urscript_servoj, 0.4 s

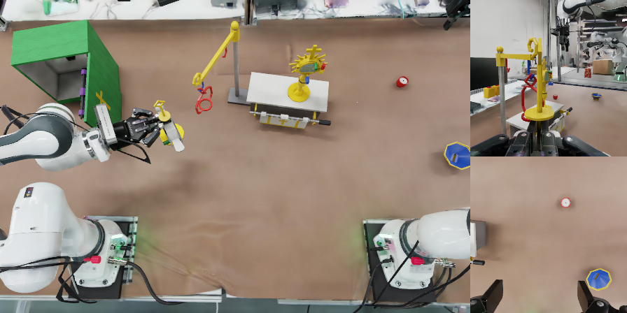R joints 1 1 -8 -94 1 90 -3, 537 -582 416, -10 5 -99, -6 -100 -4, 85. L joints 96 80 -99 -162 -141 179 -142, 333 250 296, 39 -92 -7, -92 -39 1, 6. Camera -38 26 1051, 32 2 -95, 0 -100 -2
servoj([0.0244, 0.0142, -0.1447, -1.6436, 0.0238, 1.5706, -0.0516]) # right
rq_move(0) # right
servoj([1.6743, 1.3940, -1.7222, -2.8276, -2.4523, 3.1217, -2.4765]) # left
rq_move(236) # left

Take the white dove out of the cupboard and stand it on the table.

servoj([1.4993, 1.4110, -1.5888, -2.8246, -2.4070, 3.0089, -2.4760]) # left
rq_move(254) # left
